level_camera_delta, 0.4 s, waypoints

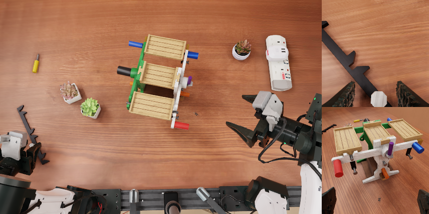R 185 642 187, -76 40 50, 54 -2 84, 79. L -418 847 138, 19 68 70, 97 -1 -25, 39. Camera 880, -1 95 30, 100 1 0

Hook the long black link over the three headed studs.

R500500500500500500500 L501505500499500497499
